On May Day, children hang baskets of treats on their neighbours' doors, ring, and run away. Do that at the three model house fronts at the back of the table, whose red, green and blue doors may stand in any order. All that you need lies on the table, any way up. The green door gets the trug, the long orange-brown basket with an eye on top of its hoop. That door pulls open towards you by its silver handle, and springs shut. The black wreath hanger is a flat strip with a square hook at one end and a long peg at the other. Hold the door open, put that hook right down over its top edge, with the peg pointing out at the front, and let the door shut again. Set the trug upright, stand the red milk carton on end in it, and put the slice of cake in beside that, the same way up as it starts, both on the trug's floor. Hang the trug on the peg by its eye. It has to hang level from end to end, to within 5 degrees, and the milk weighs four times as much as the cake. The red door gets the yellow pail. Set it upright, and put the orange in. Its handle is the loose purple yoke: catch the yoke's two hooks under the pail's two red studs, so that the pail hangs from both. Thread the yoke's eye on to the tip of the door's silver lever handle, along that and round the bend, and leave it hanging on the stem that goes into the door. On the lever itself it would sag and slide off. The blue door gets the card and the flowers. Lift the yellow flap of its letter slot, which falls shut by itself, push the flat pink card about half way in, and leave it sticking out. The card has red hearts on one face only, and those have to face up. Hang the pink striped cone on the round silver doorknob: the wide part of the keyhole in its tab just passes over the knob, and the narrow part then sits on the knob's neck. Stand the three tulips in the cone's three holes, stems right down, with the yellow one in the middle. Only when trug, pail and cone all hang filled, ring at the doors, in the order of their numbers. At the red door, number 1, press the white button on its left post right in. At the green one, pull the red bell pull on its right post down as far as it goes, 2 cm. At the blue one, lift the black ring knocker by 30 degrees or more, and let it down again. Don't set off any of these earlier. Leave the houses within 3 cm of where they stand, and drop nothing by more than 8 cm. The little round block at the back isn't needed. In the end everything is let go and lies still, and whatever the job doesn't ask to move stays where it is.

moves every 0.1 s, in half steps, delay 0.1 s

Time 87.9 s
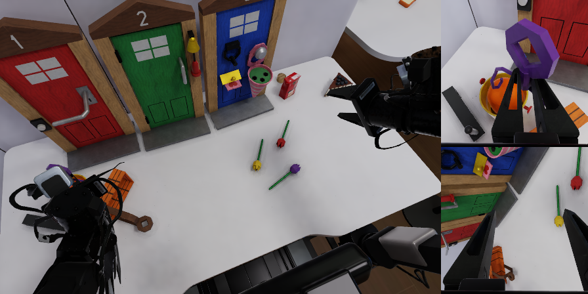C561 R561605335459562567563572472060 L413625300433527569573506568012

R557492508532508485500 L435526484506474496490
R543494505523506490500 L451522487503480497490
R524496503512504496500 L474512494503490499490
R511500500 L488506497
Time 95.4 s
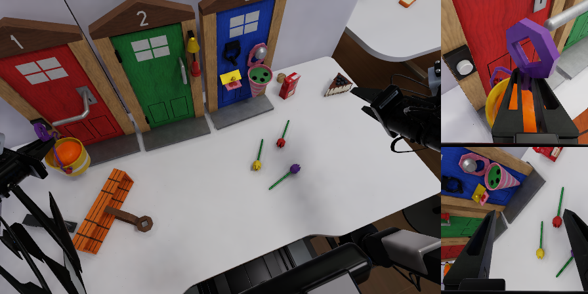C561 R572603337468550580569570484060 L401623324533527590594500465012

L492500510499512497490
L491500505
L496502500
L498504499
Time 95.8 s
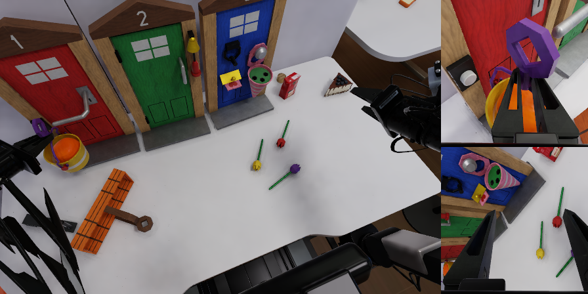C561 R572603337468550580569570484060 L400622326540527587591500458012

L498506499
L498506499
L498504499
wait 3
L508500501
L514500503503500499490
L517502507
L517496505
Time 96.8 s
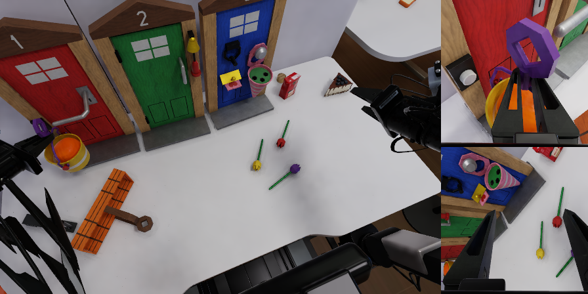C561 R572603337468550580569570484060 L401624326540526588591499459012

L516494502
L516492502504502502490
L519492506
L514494503
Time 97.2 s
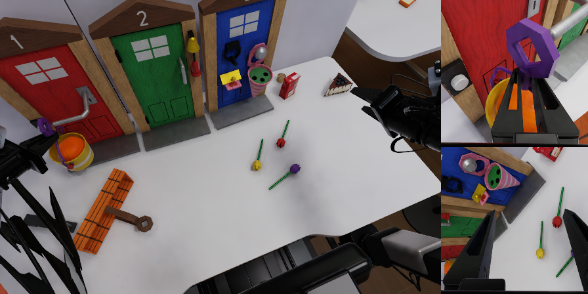C561 R572603337468550580569570484060 L403623327541525588591499458012

L508494501
L504494500
L502494501
L502494501
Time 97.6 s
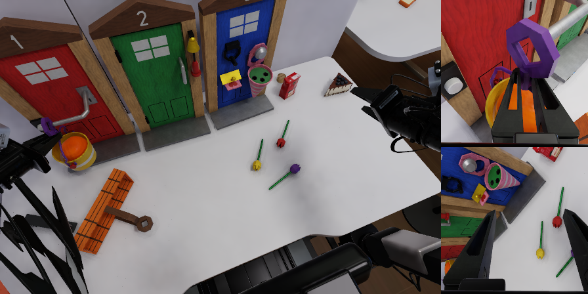C561 R572603337468550580569570484060 L404623327541525588591499458012

L502494501
L503496499
L503498499
hold
hold
